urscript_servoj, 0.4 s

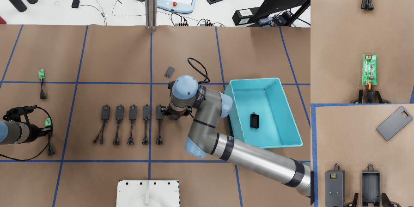R joints 29 -54 89 -83 111 69, 411 -122 22, -4 1 -100, -2 -100 -1, 49. L joints -26 -79 -109 -125 -98 -90, 329 478 20, 17 5 -98, 30 -95 0, 27. Camera 193 -21 796, 34 -1 -94, -1 -100 1
servoj([0.5076, -0.9477, 1.5457, -1.4495, 1.9316, 1.2120]) # right
rq_move(114) # right
servoj([-0.4625, -1.3804, -1.9015, -2.1789, -1.7028, -1.5728]) # left
rq_move(175) # left

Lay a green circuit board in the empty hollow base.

servoj([0.5309, -0.9462, 1.6535, -1.5619, 1.9116, 1.1938]) # right
rq_move(116) # right
servoj([-0.4586, -1.3877, -1.8914, -2.1843, -1.7022, -1.5734]) # left
rq_move(174) # left
